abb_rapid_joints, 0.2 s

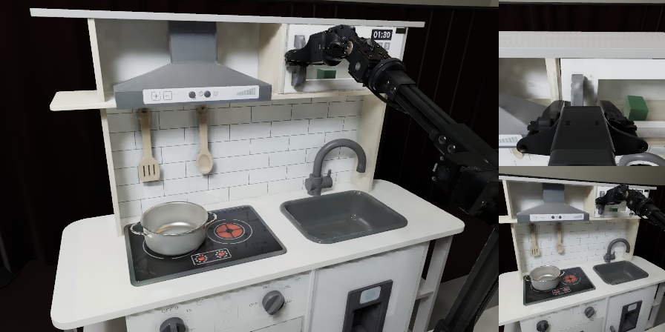R joints -6 -9 -13 6 32 -6, 394 -33 325, 98 -5 -18, -5 -100 1, 41. Camera -188 335 385, 84 -39 -37, -41 -91 3
MoveAbsJ [-5.7,-9.0,-12.7,5.6,32.1,-5.8], vmax, fine, tool0;
g_MoveTo 41.3;

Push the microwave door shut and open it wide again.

MoveAbsJ [-5.4,-9.3,-12.5,5.5,32.9,-5.5], vmax, fine, tool0;
g_MoveTo 40.2;
